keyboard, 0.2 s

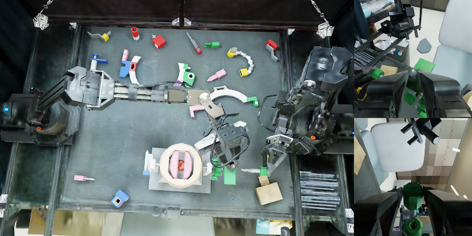R 285 879 71, -33 1 -95, -1 -100 -1, 28. L 157 788 77, 40 45 -80, -89 -1 -45, 11. Camera 1008, 0 96 27, 100 0 0

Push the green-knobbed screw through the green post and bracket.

R> x28 L> a2 r1 w1 x11
